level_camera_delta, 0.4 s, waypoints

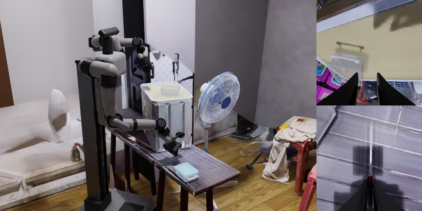R 108 964 1759, 28 91 31, 75 0 -66, 8. L -39 547 2050, 40 89 -21, 15 17 97, 25. Camera 993, 0 34 94, 100 0 0

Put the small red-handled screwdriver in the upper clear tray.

R515357465503449507492 L500500500500500500501
